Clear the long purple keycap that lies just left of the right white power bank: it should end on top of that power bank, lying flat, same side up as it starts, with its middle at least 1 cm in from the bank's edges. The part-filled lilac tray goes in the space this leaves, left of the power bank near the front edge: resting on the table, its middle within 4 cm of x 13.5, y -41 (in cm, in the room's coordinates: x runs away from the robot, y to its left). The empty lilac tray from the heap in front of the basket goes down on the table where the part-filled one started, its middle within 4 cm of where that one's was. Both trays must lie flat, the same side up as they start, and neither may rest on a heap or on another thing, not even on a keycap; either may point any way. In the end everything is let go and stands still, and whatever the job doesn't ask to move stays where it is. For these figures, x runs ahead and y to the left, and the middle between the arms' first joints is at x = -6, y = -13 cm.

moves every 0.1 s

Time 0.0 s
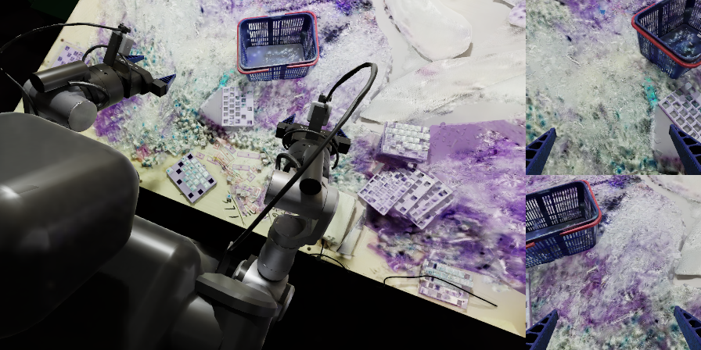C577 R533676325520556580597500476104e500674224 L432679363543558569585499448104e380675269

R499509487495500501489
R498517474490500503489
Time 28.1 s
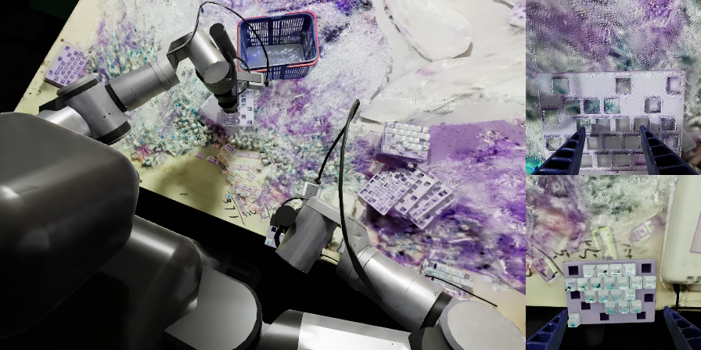C577 R524706261505598517596500471086e558596217 L480722355523597504503503400051e416641314

L500508500e499497502
L500506500e499497503
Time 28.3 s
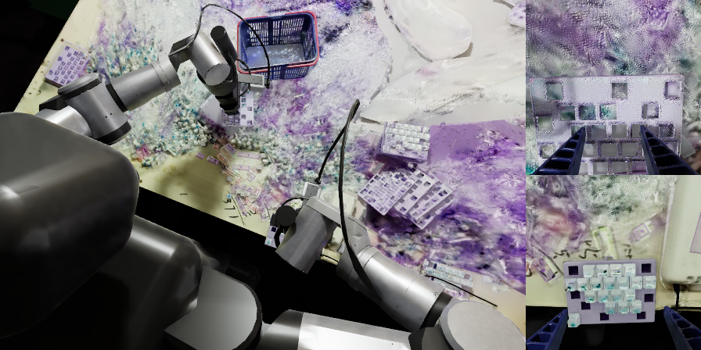C577 R524706261505598517596500471086e558596217 L480724355523597503502503400051e416641314

L498505503
L499506502
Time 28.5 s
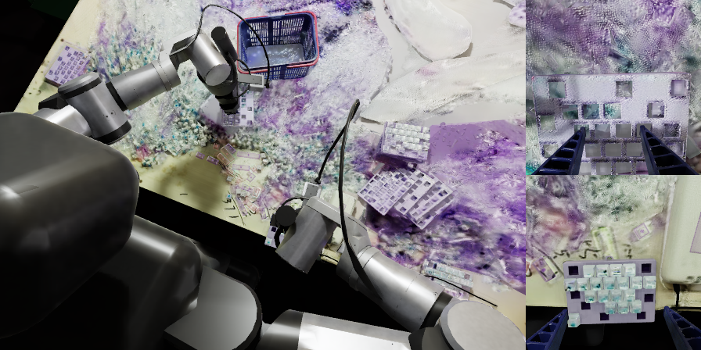C577 R524706261505598517596500471086e558596217 L480725355523597504503504400051e417640314

L501506500
L500504500
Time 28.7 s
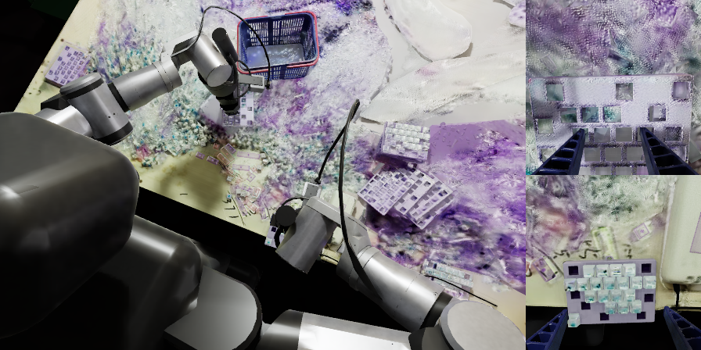C577 R524706261505598517596500471086e558596217 L480726355523597504503504400051e418640313

Le497500502
hold
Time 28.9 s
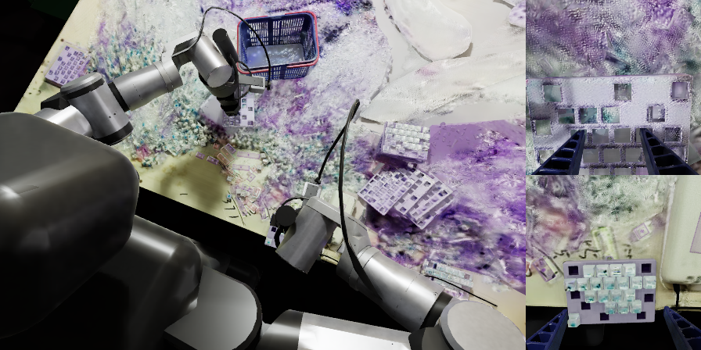C577 R524706261505598517596500471086e558596217 L481726355523597504502503400051e418640313

L498500502
L498500501
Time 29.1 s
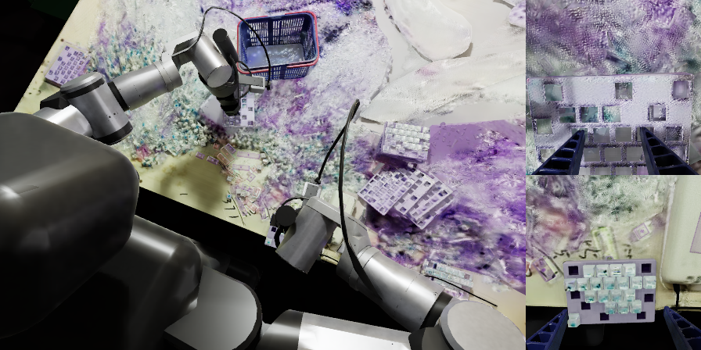C577 R524706261505598517596500471086e558596217 L480726355523597504502503400051e418640314

hold
hold
